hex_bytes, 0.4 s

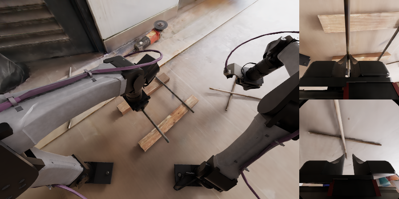R 488 503 314, 1 99 10, 24 -10 96, 27. L -32 477 186, -4 99 17, 78 -8 62, 10. Camera 578, 1 90 43, 100 -1 0

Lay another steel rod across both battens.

80C7EA81D7FF805806B0C8037FE80B7F8809809FFF
